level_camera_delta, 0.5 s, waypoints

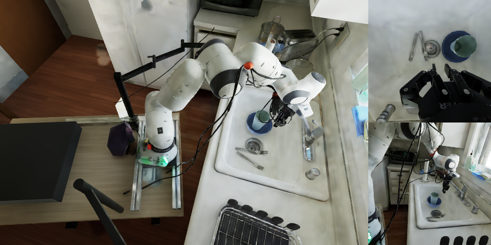R 509 910 588, -12 99 -1, 37 6 93, 31. Camera 981, 0 84 54, 100 0 0

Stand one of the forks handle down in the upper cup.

R445697443512476518499
